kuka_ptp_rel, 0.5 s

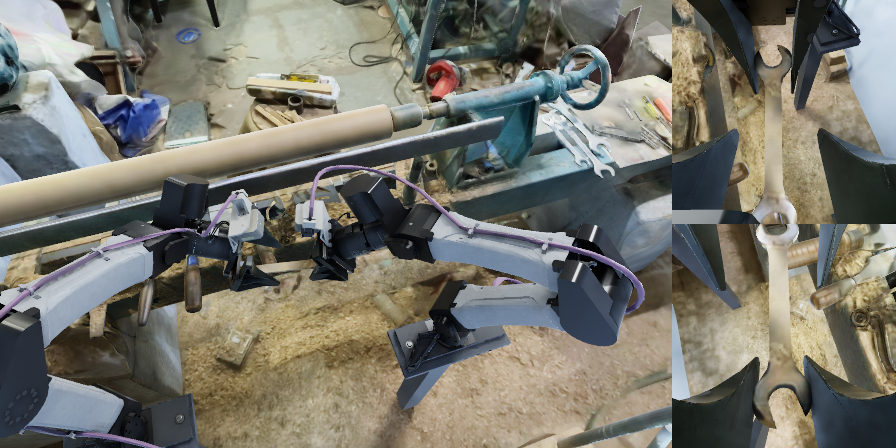R joints 38 56 30 -13 -30 -20, 170 -81 122, 23 81 -54, 96 -28 -2, 41. L joints -39 86 53 -13 59 41, 184 -12 153, -26 -89 -37, -96 28 0, 75. Camera -208 -9 854, 52 -16 -84, -30 -95 0

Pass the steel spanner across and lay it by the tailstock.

R: PTP_REL {A1 -5.23, A2 -4.36, A3 -1.26, A4 -5.01, A5 -4.06, A6 -3.45}
R: GRIP(0.0)
L: PTP_REL {A1 1.98, A2 -2.66, A3 4.57, A4 -9.99, A5 1.26, A6 2.93}
L: GRIP(75.4)
